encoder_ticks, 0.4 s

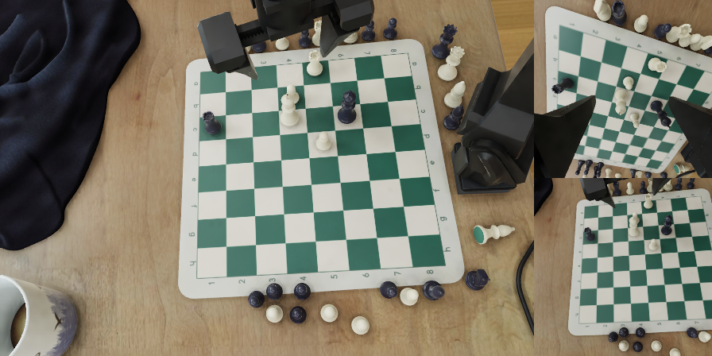R joints -28 90 65 -64 0 45, 237 -126 94, 0 0 -100, -96 -29 0, 86. Camera 221 204 563, 9 -35 -93, -99 1 -10
1730,3076,2782,1319,2050,2565,86

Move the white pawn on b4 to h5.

1734,3083,2751,1358,2050,2576,28
